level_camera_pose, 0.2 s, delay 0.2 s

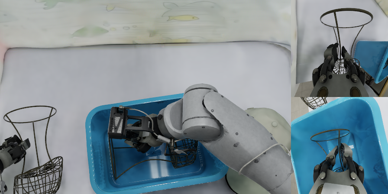R -44 780 132, -66 74 -11, 6 20 98, 8. L -319 792 123, 24 81 54, 87 -42 25, 8. Camera 919, 0 95 30, 100 0 0
R489695283434574489506520598008 L420698281524581554587458525008

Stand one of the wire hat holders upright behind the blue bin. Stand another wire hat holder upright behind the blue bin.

R490690284435574484510529595000 L424691278531579553583450526000
